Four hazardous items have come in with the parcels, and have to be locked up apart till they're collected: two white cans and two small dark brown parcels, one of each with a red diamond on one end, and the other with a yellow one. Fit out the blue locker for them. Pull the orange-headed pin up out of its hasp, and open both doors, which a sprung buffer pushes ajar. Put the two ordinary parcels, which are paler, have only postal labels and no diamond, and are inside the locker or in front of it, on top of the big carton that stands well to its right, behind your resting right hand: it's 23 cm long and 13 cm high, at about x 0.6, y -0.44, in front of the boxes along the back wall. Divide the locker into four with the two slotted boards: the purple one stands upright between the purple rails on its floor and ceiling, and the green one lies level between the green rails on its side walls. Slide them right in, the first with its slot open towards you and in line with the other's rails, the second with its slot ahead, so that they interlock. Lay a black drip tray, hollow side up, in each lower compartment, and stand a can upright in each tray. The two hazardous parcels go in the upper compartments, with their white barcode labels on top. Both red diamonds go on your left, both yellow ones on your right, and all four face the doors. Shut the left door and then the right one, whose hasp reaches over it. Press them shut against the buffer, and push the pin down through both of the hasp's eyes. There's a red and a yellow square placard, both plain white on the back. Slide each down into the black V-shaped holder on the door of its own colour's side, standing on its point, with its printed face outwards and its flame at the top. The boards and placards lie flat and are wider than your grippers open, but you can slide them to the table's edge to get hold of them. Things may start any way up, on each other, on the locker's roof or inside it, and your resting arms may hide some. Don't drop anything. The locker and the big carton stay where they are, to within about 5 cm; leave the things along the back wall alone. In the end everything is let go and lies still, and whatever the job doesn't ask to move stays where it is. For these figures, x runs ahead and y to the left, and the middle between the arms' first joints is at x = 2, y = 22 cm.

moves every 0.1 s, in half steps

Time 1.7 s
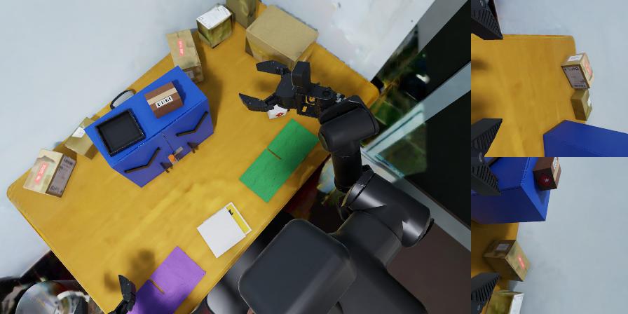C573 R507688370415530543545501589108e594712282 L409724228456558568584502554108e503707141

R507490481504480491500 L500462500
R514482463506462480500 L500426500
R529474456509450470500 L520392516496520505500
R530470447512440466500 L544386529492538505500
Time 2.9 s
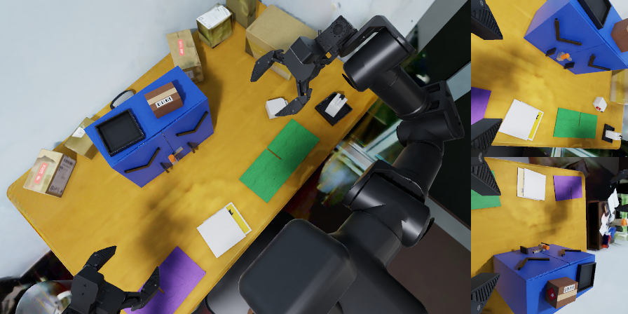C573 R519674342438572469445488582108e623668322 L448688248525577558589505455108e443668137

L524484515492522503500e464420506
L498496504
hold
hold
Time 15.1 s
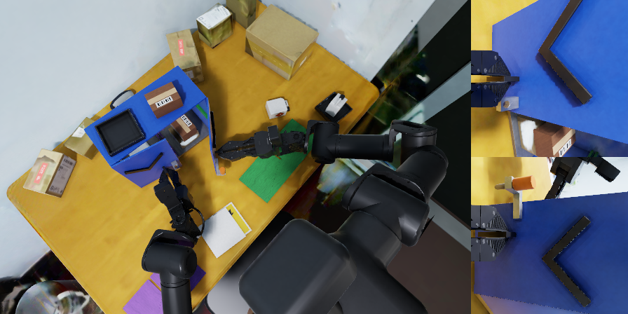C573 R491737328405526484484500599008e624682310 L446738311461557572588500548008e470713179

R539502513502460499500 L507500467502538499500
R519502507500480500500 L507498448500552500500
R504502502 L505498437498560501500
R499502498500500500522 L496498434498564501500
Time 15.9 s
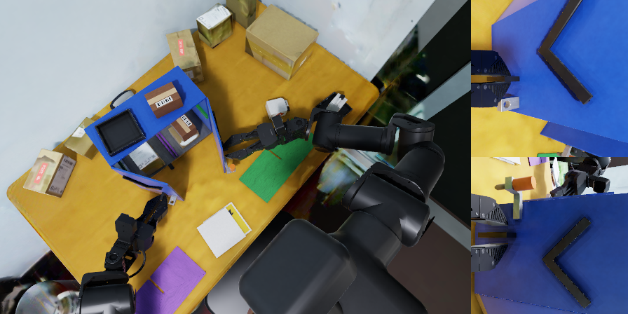C573 R494737329407526472471500596029e622681313 L444738289528557577594500466008e443688157

L480500468500538500500
L490500485500518500500e496502512
Le503508505
L502498503500500500523
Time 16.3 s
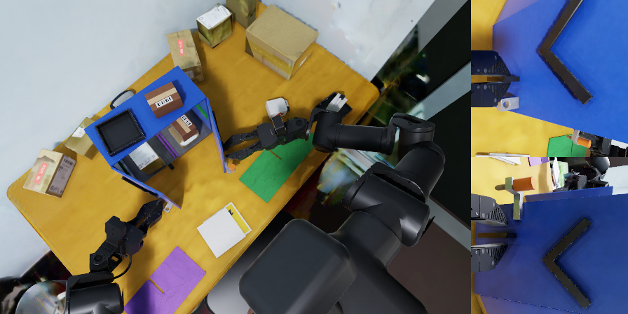C573 R494737329407526472471500596029e622681313 L442738285537557573589500455010e441687158

L502498503500500500523
L501498502500500500518
L503498501499500498508
hold
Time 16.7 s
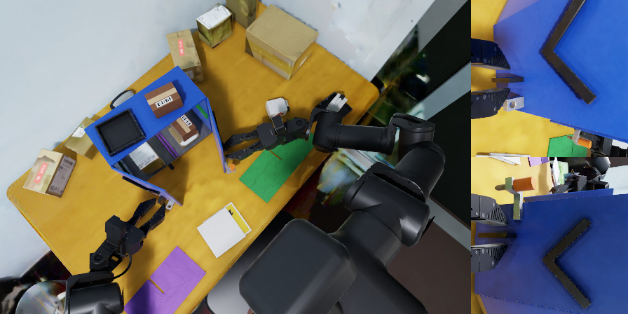C573 R494737329408526472471500596029e622681313 L442738285537558573589500455029e441687158

L502498503
L502498503
hold
hold
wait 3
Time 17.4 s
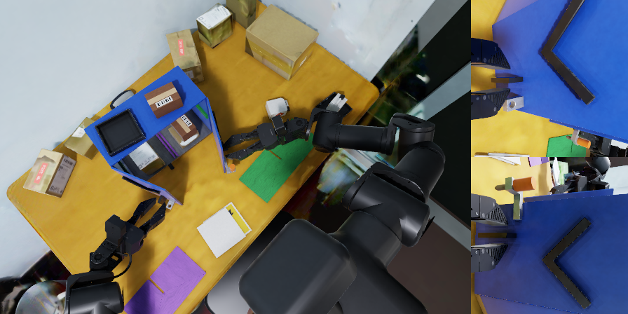C573 R494737329408526472471500596029e623680313 L442738286537557573589499455030e441687158

R529490508 L489478476503500498500
R557482516499504503500 L477458453505498497500
R565472501504522517506 L482448457521482489509
R560468478506540527506 L506444475538470481509
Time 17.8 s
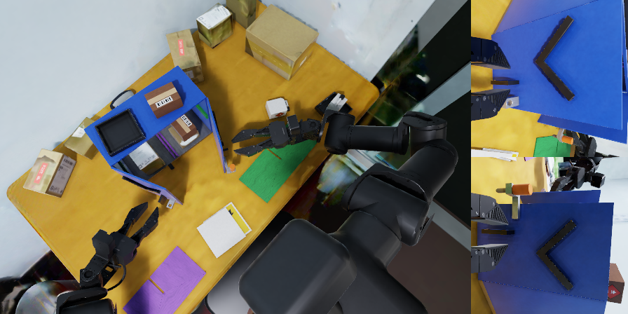C573 R503731332403517484483494598032e629676310 L439728281534545583593499462034e443683149

R555454456502550529511 L540460477541460479514
R548438455499558529509e560508393 L558464482543454482510
R524426456497558514512e559490399 L579468483534448490513e578520433
R507428462493558500509 L581470482524442497509e590530445
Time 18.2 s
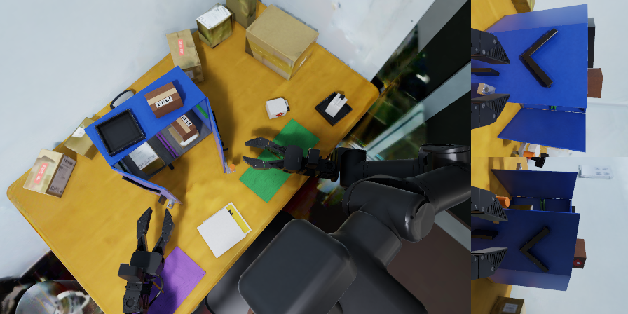C573 R510719325403504525525492597044e640676292 L448720278501518598600499499048e456685135

R481432455489552490511 L571460493512440500509
R468452449482548483507 L555462501498436497505
R456470445480540487507 L542462506493448497505
R450484447481532493505 L536466508492460495500
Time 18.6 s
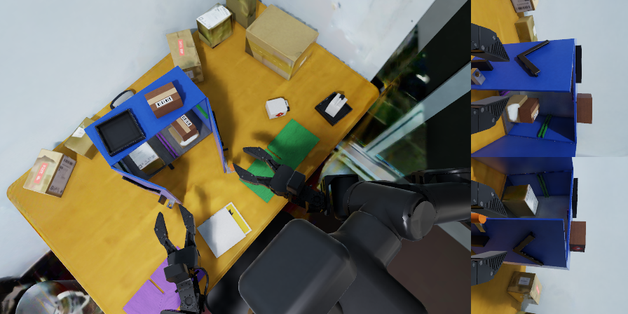C573 R504713316418519555555497583053e641680279 L456714278460520590592501540055e471693133

R465494468487518499500 L518480505496480498500
R483490487495504503500e485524476 L513484506
R497498499
hold
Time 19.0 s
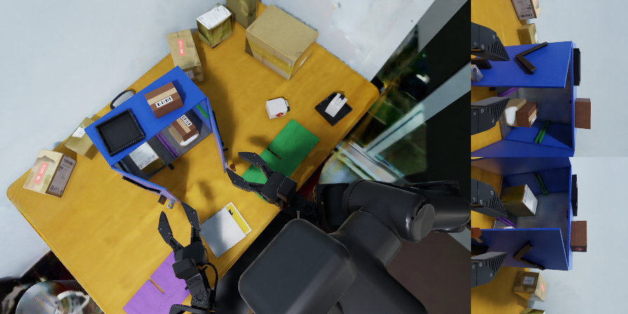C573 R501711313421520558559500581055e637687274 L458712279456521588589500545056e474697135

hold
hold
R478500514 L490498525
R458502527 L482498550500498500500
R447496536 L475496561
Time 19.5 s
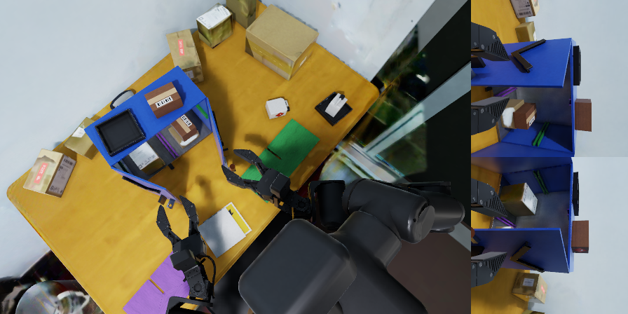C573 R496712317421521557559500581056e634690274 L456712285456521587589500545056e474701139

R447496536 L478498562
R497494544501496502500 L460498509500504500500
R549496552501490502500 L446498456500508500500e476452447
R585504562501484497500 L426500421499512503500e466416413
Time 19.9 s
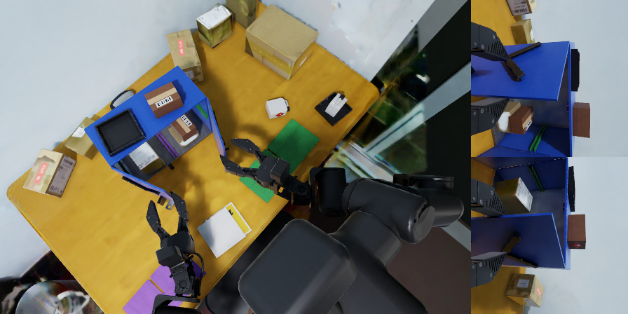C573 R498711325417520552554502584056e636687278 L449711284461520590592499540056e471698139

R596508569502482496500e577388513 L425502415498518501500
R592506581502480496500e557404504 L412504421498518504500
R586512590501480494500 L405506430498518504500
R563506588502486496500 L412508447497516502500
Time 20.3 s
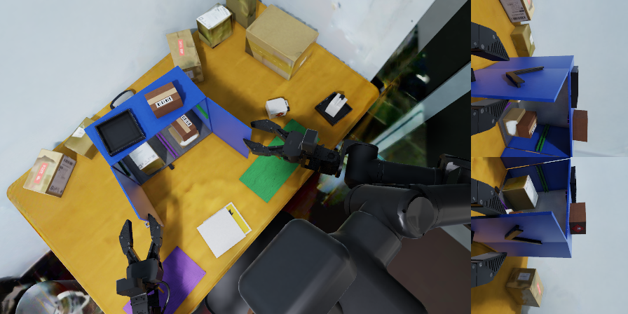C573 R514711340410520539540501592056e646670281 L433711270475520595597499526056e463680127

R548506579503492498500 L420506463497512502500e486472490
R544500529 L466502458498506501500e515480479
R554502487 L504502443
R553504464e518476432 L530506443
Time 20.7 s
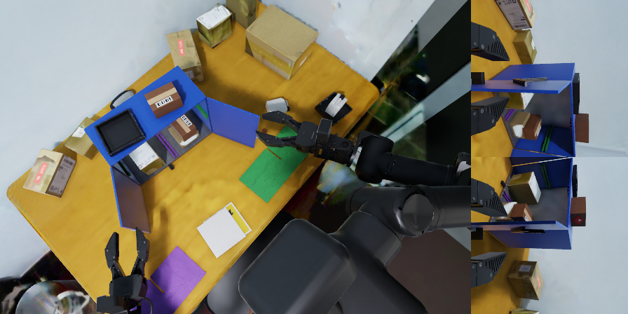C573 R523711343409520536537500593056e649665278 L428711261479520596598500522056e464674122

R548504464e515478434 L529504446
R529502482 L516500469
R511502495 L505502490
hold
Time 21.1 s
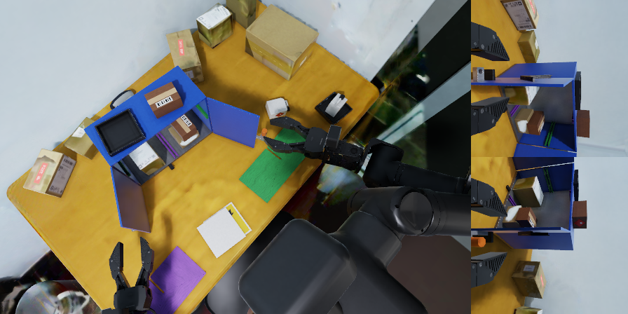C573 R528712340409520537537500593056e650662271 L431712256478521595598500522056e469671118

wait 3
R492502465483504504505
R482504431467508507505
R455512418451516501510
R434518426444522493508
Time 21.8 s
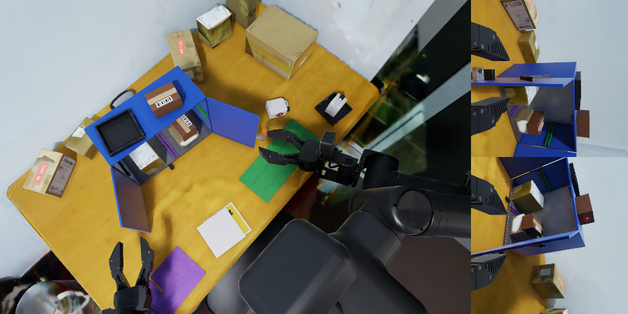C573 R523715329414531540548524585063e650663270 L431712256478521595597500522056e469671118

R411512443454518487510e475564547
R405512466462514481506e448604583
R399502483473510479507
R399500493479508478505
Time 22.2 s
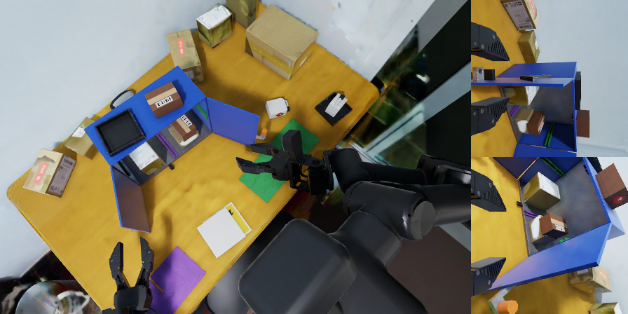C573 R507721322427556538564536568072e638680285 L431712256478521595598500522056e469671118

R400500500485506476506
R401504504488506477500
R394506501488504474505
R390508499488502474500
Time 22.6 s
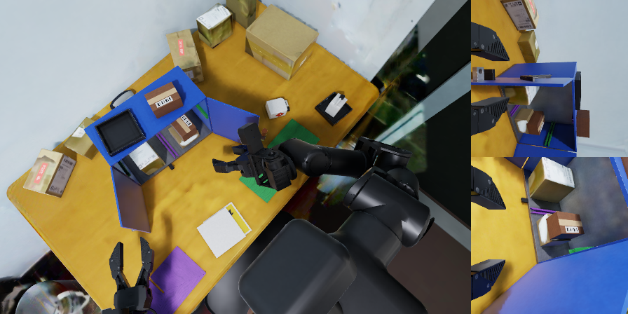C573 R490726322443575535575529560077e606699303 L431712256478521595598500522056e469671118

R381510495493500474507
R378518490495500470505
R370522478502494473508
R367524478507490477506
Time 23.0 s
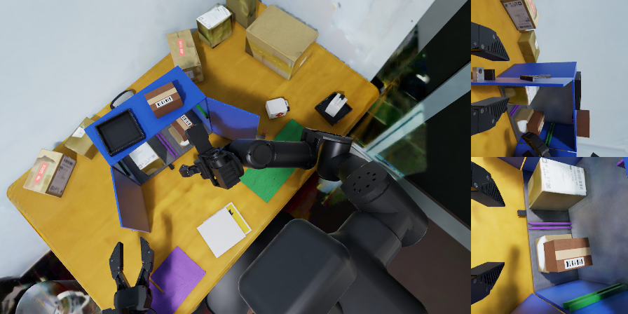C573 R467732319459586531579515560085e572701311 L431712256478521595598500522056e469671118

R373528479525484491510
R373526476540480507507
R402528472547482522508
R424522482551486536505
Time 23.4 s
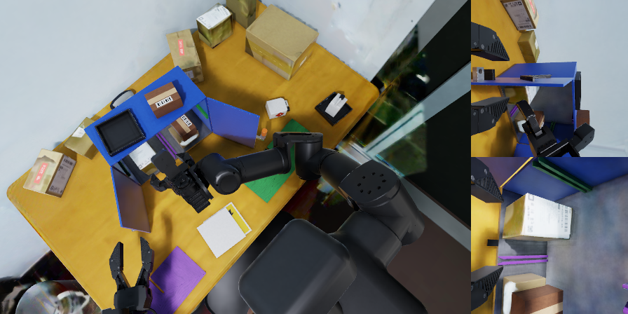C573 R443734317446568550571504570094e556698310 L431712256478521595598500522056e469671118

R450524489550492542505
R466526491547494541500
R479526492539496532500
R485524495531498526500
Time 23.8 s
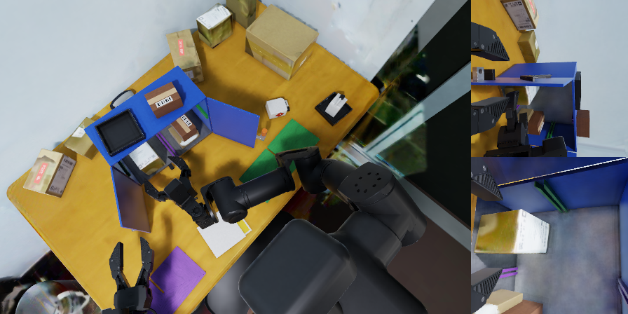C573 R435736316430531564568501573098e559704302 L431712256478521595598500522056e469671118

R493516497515500512500
R501514497
hold
hold
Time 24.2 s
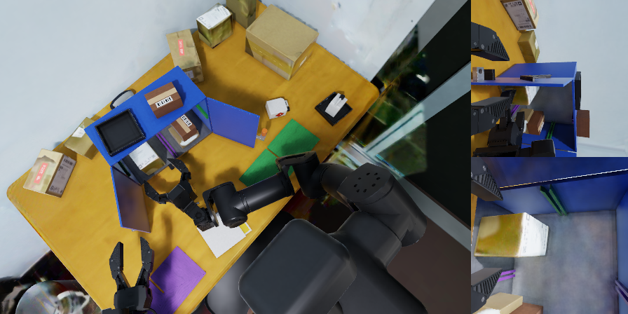C573 R434738316429526565568500573098e559705299 L431712256478521595598500522056e469671118

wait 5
R490498514501496502500
R480496525501492502500
R478498536
R477502534
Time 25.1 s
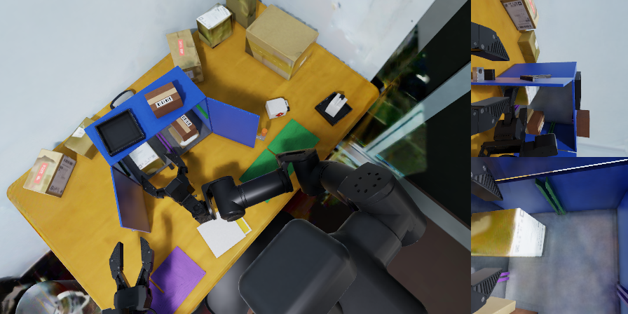C573 R430738321427526563565500576098e558704301 L431712256478521595598500522056e469671118

R476504529
R478504528
R487502517500500500460
R495500508500500500460
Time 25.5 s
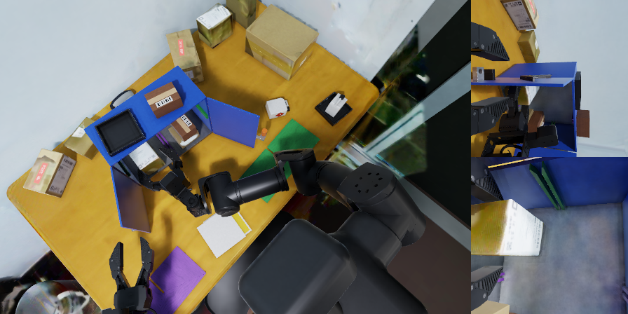C573 R427739325427526563565500576084e555704301 L431712256478521595598500522056e469671118

R497500499500500500460
R499500498500500500464
R500500500500500500471
R500500500500500500471
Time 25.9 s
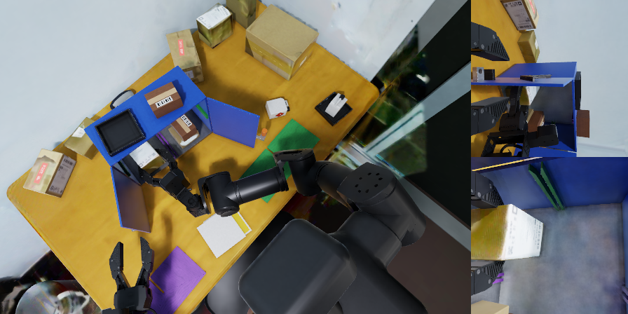C573 R427739325427526563566500576069e555704301 L431712256478521595598500522056e469671118

R500500500500500500471
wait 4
R502490499
R502478499
R518482477
R538490455
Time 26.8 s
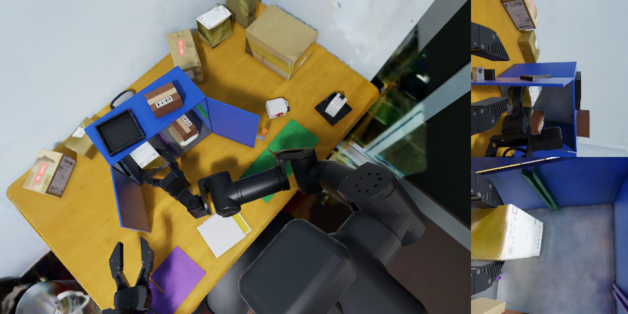C573 R429735323427525564566500575069e557704301 L431712256478521595598500522056e469671118

R551504434
R554506432
R552504433
R552504433
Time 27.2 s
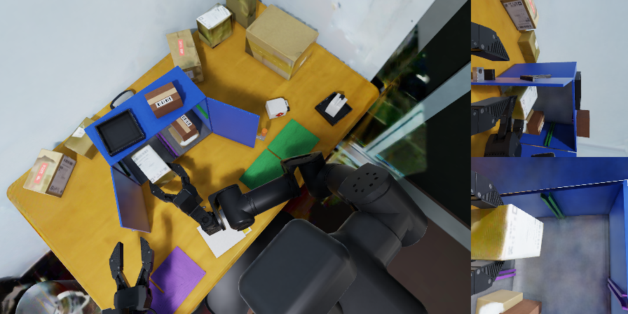C573 R440735310427525564566500575069e564707299 L431712256478521595598500522056e469671118

R554504432
R554504432
R550484444504498502490
R548464455509496506490
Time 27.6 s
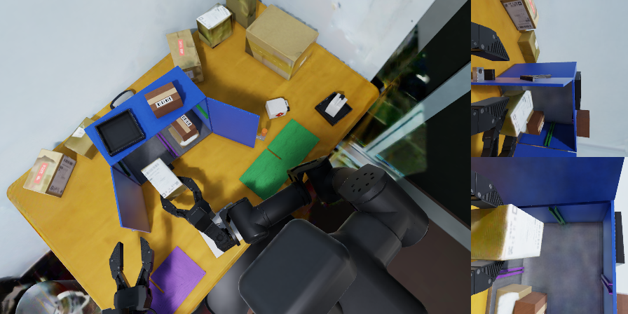C573 R450733299427523564566499575069e571709297 L431712256478521595598500522056e469671118

R549428476520494513490
R551404487527492516490
R553386502531492518490e561488525
R555380508531494518490e566486525
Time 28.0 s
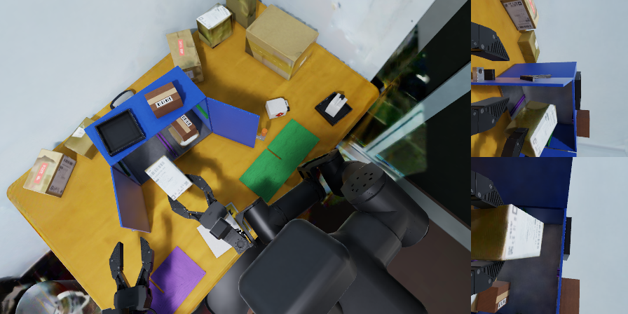C573 R460712297422501563562491578068e581707302 L431712256478521595598500522056e469671118

R558384525530498517490
R556382533530498517490
R554384548529502515490
R554386558525506513490e558464534
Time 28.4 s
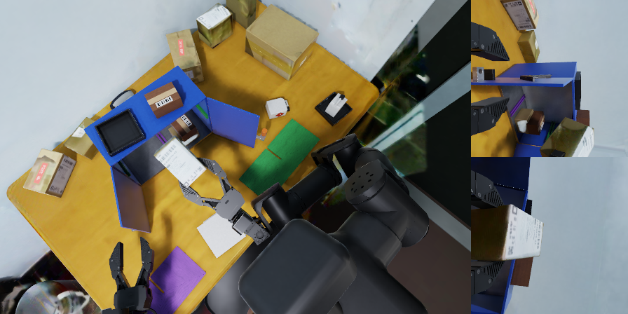C573 R471689305423480561564482575068e591700311 L431712256478521595598500522056e469671118

R551394577519510511490e559466526
R553406587514514510490
R551418598510518508490
R548424605504520507490
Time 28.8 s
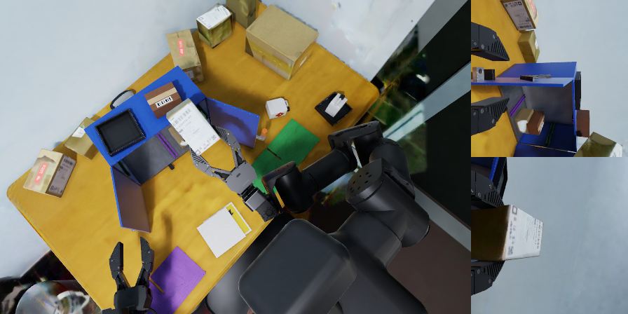C573 R481672323431470567573481566068e600692317 L431712256478521595598500522056e469671118

R546432613500522507490e534468516
R548438616495524508490e530478507
R551456621489530505490
R553460625486532504490
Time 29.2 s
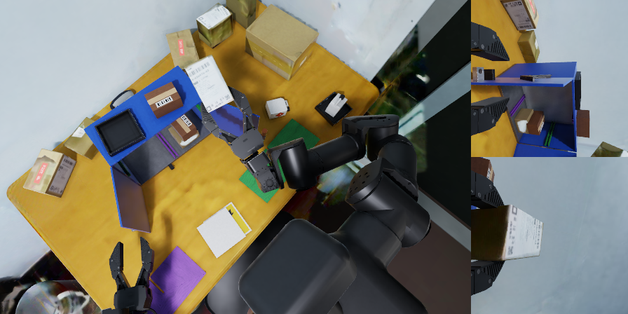C573 R490662347446473580584487552068e605688320 L431712256478521595598500522056e469671118

R553468625482532505490
R556472625479534504490e489524483
R556482625479538504490e475546471
R565498627474540504490
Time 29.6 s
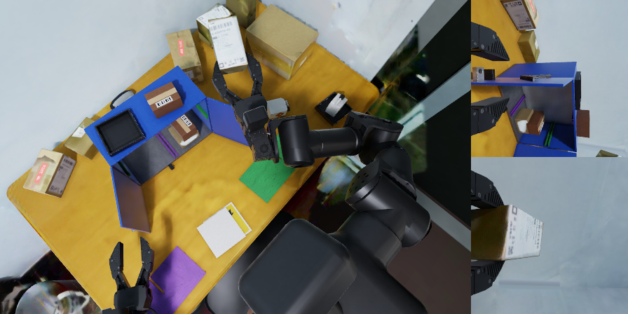C573 R501660372468487594595495531068e601691318 L431712256478521595598500522056e469671118

R563508626474540504490
R564508623475540506490e433540481
R562524619477538505490e423546473
R562536617475538506490
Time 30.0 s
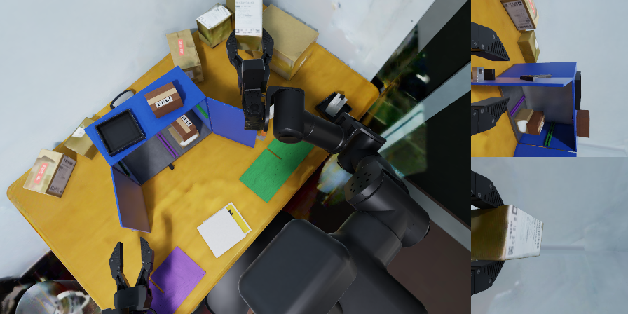C573 R514664397495504600600500505068e589697315 L431712256478521595598500522056e469671118

R559546614479536504490
R555550612481534503490e430510497
R551562610485530502490e429510493
R546570606486528504490
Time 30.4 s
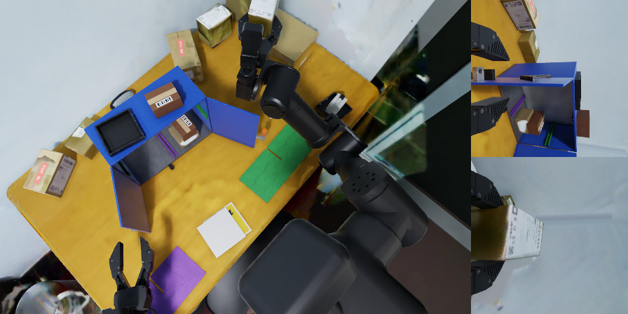C573 R524676419517516597598501482068e577698315 L431712256478521595598500522056e469671118

R544578602487526501490
R538578601489524502490
R535582599491520501490e441476516
R531584597491518501490e435468520
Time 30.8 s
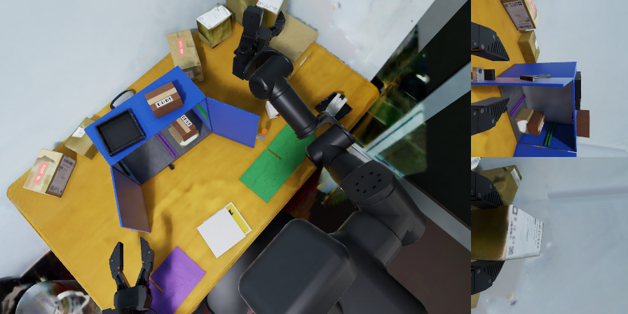C573 R532693440532523592594500467068e567694319 L431712256478521595598500522056e469671118

R522572576492514503490
R517554560497512502490
R507526533
R499508510
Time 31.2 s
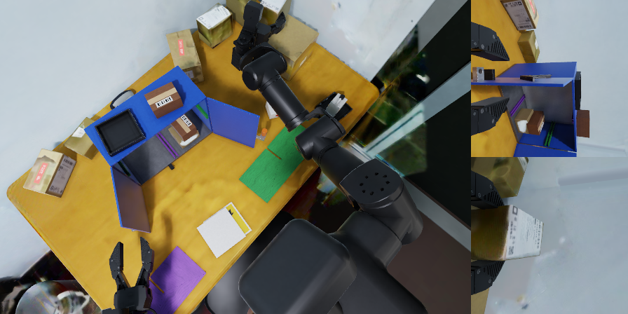C573 R535703450538526589592500461068e559688322 L431712256478521595598500522056e469671118

R497494502
R498494501
R497496499
R497496499
R498496501
R500496500
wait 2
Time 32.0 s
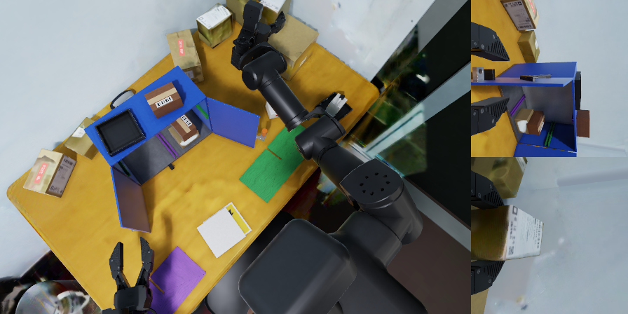C573 R535702450538526589592500461068e559688322 L431712256478521595598500522056e469671118

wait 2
R500514500
R500532500
R499544498
R497544499
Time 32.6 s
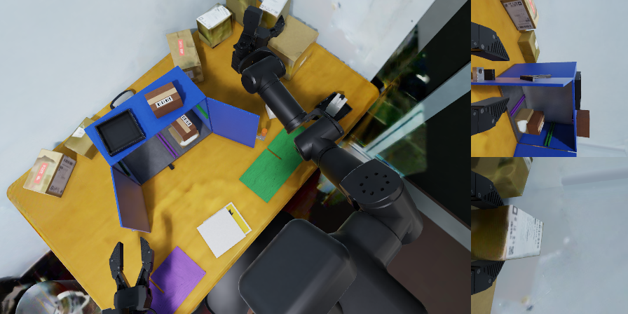C573 R535708450538526589592500461068e558688322 L431712256478521595598500522056e469671118

R497526499
R497510499
R497504499500498500532
R497502499500498500532
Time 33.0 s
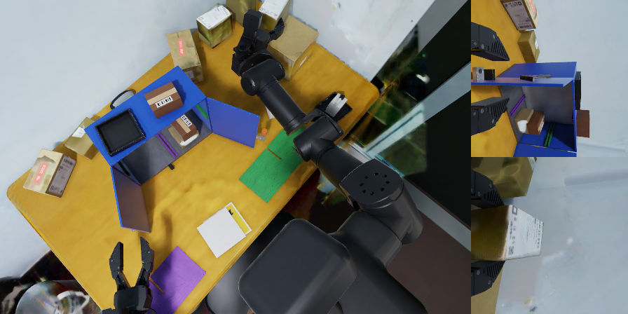C573 R535710450538525589592500461078e558688322 L431712256478521595598500522056e469671118

R497502499498500501527
R500502500498500501513
hold
hold
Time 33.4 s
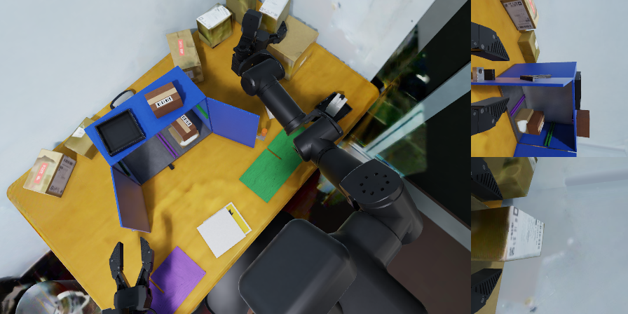C573 R535710450537526589592500461099e558689321 L431712256478521595598500522056e469671118

hold
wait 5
R486492471
R474484441
R460470426496482505500
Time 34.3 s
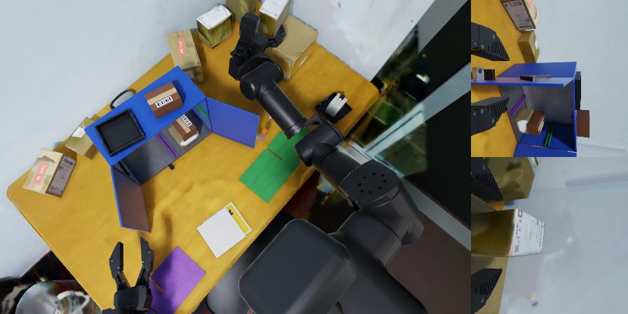C573 R531708442535528589593500463099e561693318 L431712256478521595598500522056e469671118

R458460427491466508500
R469444432491456508500
R467444433491452508500
R458440423493444507500
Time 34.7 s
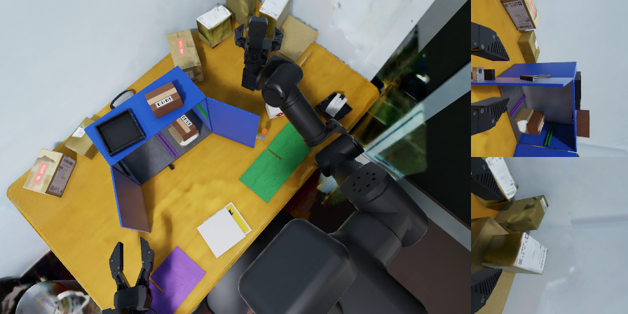C573 R522698428502537593600505496099e577700313 L431712256478521595598500522056e469671118

R450438414493438504500
R444440405496438498500
R439442404498440494500e539490506
R433452398499446491500e517490508
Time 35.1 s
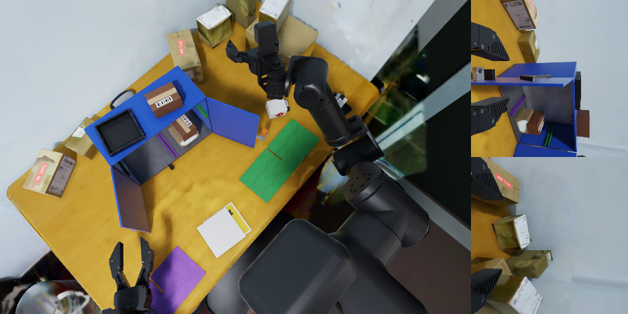C573 R508688407462542583592504540099e588699314 L431712256478521595598500522056e469671118

R433452398502452492500
R432456397504456491495
R433458395504462491495
R435462390503468493495
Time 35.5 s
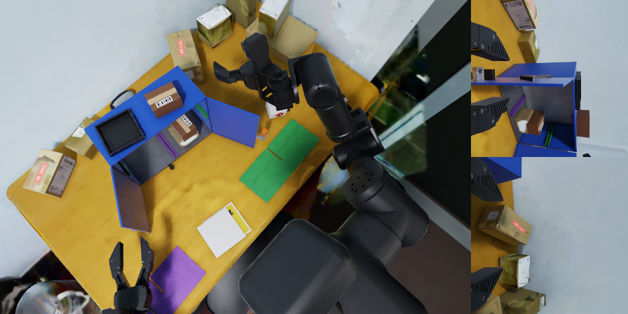C573 R494681385442545569576497565095e588696317 L431712256478521595598500522056e469671118

R434464385502472496500e480482525
R436472382499478498500e486480523
R443482380497484499500
R445496376495490503500
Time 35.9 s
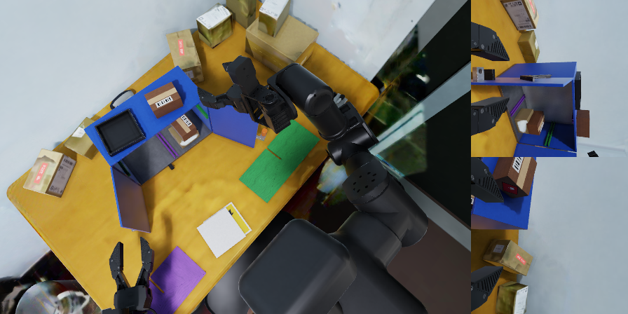C573 R483676362435546560567498574094e583695319 L431712256478521595598500522056e469671118

R444506372493492507500e473514487
R449536379491496508500e484532463
R458564394493502507500
R465596418490506504500
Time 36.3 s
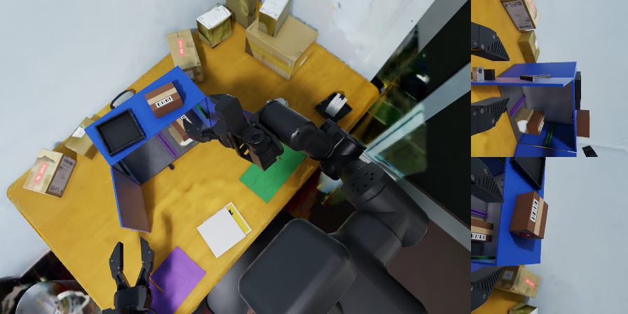C573 R474684341432545559567505574094e579702310 L431712256478521595598500522056e469671118

R470612441492506503500
R479630471494508499495
R483640485496508493495
R487644501498510489495
